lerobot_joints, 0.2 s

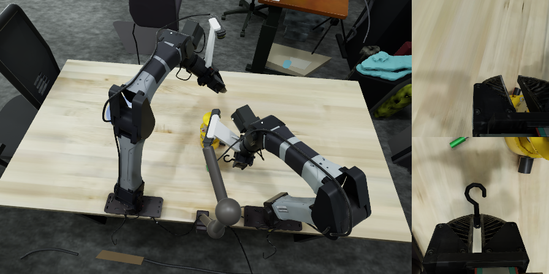R joints 33 72 51 -60 -5 -49, 184 -109 87, 9 15 -98, 99 -13 7, 11. L joints -20 118 121 -69 43 40, 402 -37 235, 4 -74 -67, -94 -26 22, 25. Camera -170 -8 846, 50 3 -87, 9 -100 2
{"right_j1.pos": 33.1, "right_j2.pos": 71.9, "right_j3.pos": 50.8, "right_j4.pos": -60.0, "right_j5.pos": -4.6, "right_j6.pos": -49.0, "right_grip.pos": 12, "left_j1.pos": -20.5, "left_j2.pos": 118.4, "left_j3.pos": 121.1, "left_j4.pos": -68.7, "left_j5.pos": 42.8, "left_j6.pos": 39.9, "left_grip.pos": 27}

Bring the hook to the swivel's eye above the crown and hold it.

{"right_j1.pos": 32.4, "right_j2.pos": 67.6, "right_j3.pos": 58.4, "right_j4.pos": -66.5, "right_j5.pos": -5.6, "right_j6.pos": -50.5, "right_grip.pos": 7, "left_j1.pos": -20.5, "left_j2.pos": 118.3, "left_j3.pos": 121.5, "left_j4.pos": -68.7, "left_j5.pos": 42.9, "left_j6.pos": 40.0, "left_grip.pos": 26}
